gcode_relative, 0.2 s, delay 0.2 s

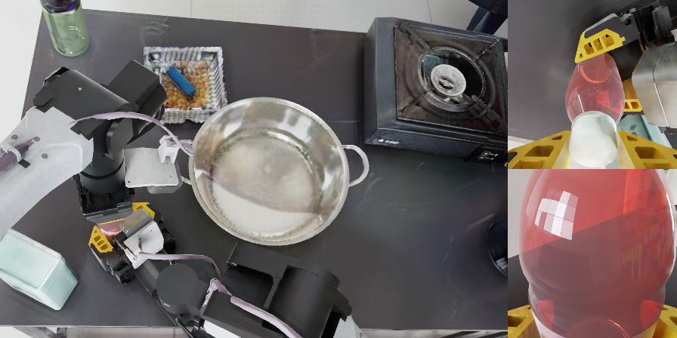R 287 115 35, 78 63 -8, 63 -78 0, 56. L 287 116 140, 0 3 -100, -97 -23 -1, 28. Camera 8 24 861, 41 -15 -90, -5 -99 14

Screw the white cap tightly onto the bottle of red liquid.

T1 G91 G1 X-1.4 Y1.3 Z-0.9 A0.2 B0.5 C0.9 S45.4
T2 G91 G1 X-0.6 Y0.4 Z0.0 A0.0 B0.1 C-13.4 S17.9
